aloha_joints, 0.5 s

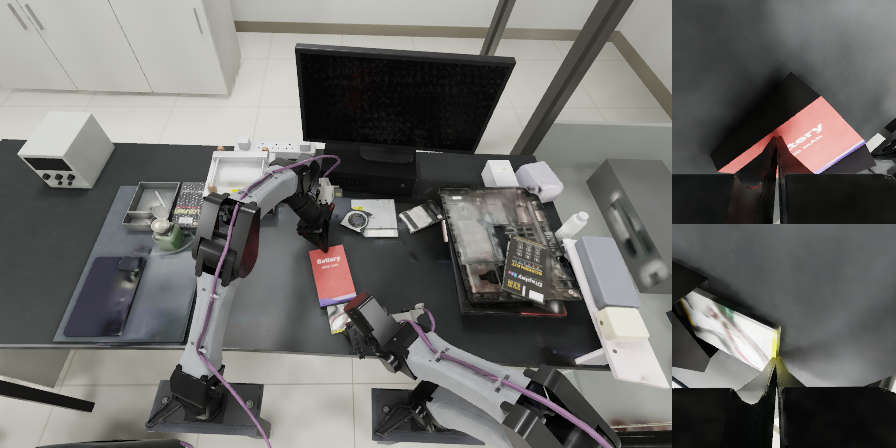R joints 46 60 16 -18 10 111, 162 -62 15, 45 20 -87, -81 -31 -49, 0. L joints -19 136 111 -62 33 3, 376 3 38, -15 -53 -84, -34 -77 55, 0. Camera -90 -34 834, 56 1 -83, 3 -100 1
[-0.330, 2.378, 1.930, -1.088, 0.582, 0.048, 0.00, 0.796, 1.047, 0.280, -0.314, 0.182, 1.945, 0.00]

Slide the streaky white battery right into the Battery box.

[-0.335, 2.402, 1.896, -1.077, 0.523, 0.054, 0.00, 0.739, 1.112, 0.283, -0.222, 0.175, 1.933, 0.00]
